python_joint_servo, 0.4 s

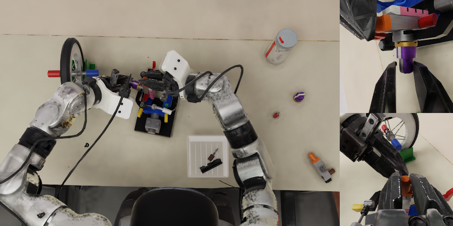R joints -59 -14 19 16 23 42 46, 351 76 135, 22 91 -36, 94 -30 -17, 12. L joints -53 69 -48 6 -3 -12 -40, 351 119 98, 48 -56 -68, -68 25 -69, 15. Camera 72 8 938, 25 1 -97, 5 -100 0
right.servo_j([-1.030, -0.246, 0.328, 0.273, 0.403, 0.742, 0.803])
right.gripper.move(0.012)
left.servo_j([-0.921, 1.200, -0.830, 0.108, -0.046, -0.216, -0.700])
left.gripper.move(0.015)

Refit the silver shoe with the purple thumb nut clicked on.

right.servo_j([-1.051, -0.236, 0.301, 0.345, 0.430, 0.757, 0.830])
right.gripper.move(0.000)
left.servo_j([-0.690, 1.241, -0.784, 0.037, 0.194, -0.328, -0.190])
left.gripper.move(0.000)
